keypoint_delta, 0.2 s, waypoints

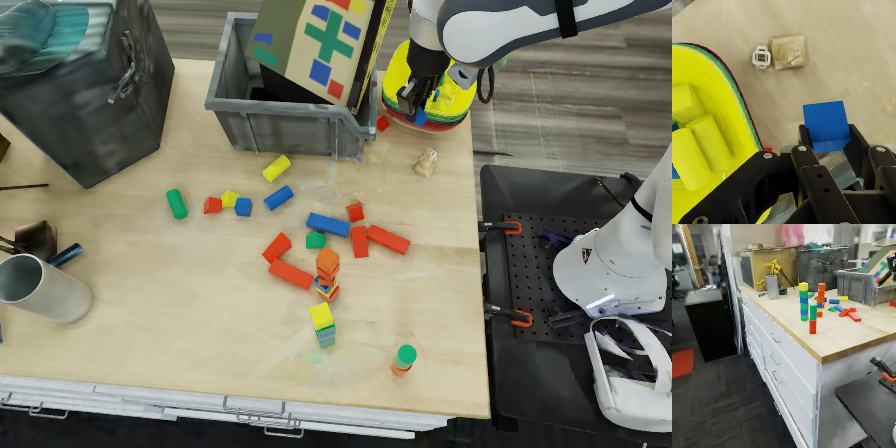R 153 659 586, -3 100 -7, -64 -8 -77, 30. Camera 824, 0 89 46, 100 0 0

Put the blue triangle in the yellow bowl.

R533493529478497471519500515
